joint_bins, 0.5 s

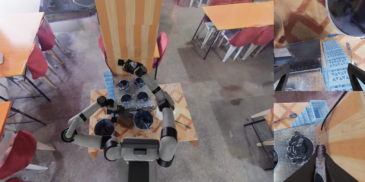R joints -65 0 -31 -76 -12 46 -72, 599 131 478, 27 57 -78, 96 -7 28, 13. L joints 51 114 81 -133 13 -49 -82, 307 188 268, 1 1 -100, -2 100 1, 89. Camera -121 23 1398, 50 0 -87, 4 -100 2

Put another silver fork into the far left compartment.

129 106 143 151 131 131 130 0 128 128 128 128 128 128 128 254
